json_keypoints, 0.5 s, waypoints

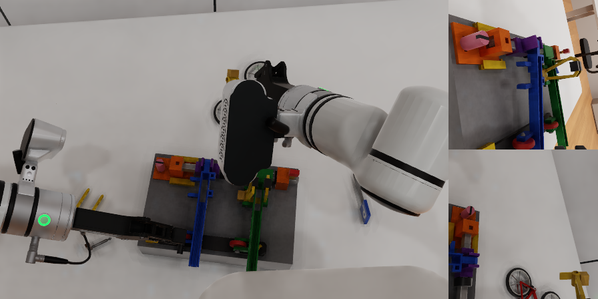R 435 -42 186, 65 24 -72, 76 -16 63, 8. L 267 81 118, -11 -87 -49, -25 -45 86, 13. Camera 87 33 753, 42 -4 -91, -10 -100 0
{"right": {"points": [356.9, -70.6, 272.5, 424.8, -40.1, 177.3, 445.9, -44.6, 195.0]}, "left": {"points": [279.7, 185.0, 175.9, 262.8, 73.5, 131.7, 270.9, 88.2, 103.6]}}

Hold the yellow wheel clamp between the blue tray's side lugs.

{"right": {"points": [343.8, -4.4, 309.4, 404.6, 7.4, 206.1, 418.9, 15.7, 217.4]}, "left": {"points": [279.8, 184.9, 176.1, 262.8, 73.4, 131.9, 270.9, 88.2, 103.7]}}
